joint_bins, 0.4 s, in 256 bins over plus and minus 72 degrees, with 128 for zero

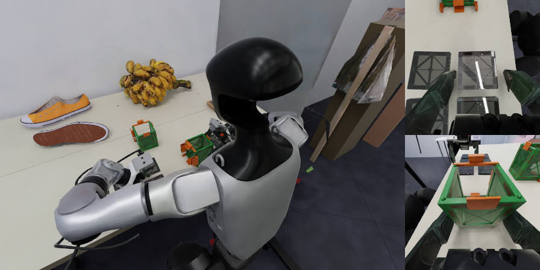R joints -41 -60 53 12 47 -12 57, 259 -76 37, 5 91 -42, 100 -6 -1, 73. L joints -51 82 -67 1 -38 -6 -59, 229 151 25, -6 -63 -77, -100 7 1, 80. Camera -175 232 572, 62 -43 -66, -57 -83 0

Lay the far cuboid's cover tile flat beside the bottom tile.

128 128 128 128 128 128 128 187 128 128 128 129 128 128 128 255
